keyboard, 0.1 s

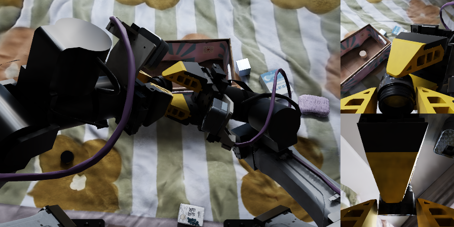R -2 439 223, -92 -38 3, 33 -75 57, 34. L -17 430 218, 65 61 45, 69 -21 -70, 34. Camera 865, 1 93 38, 100 -1 0

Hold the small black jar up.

R> x34 L> s1 x6
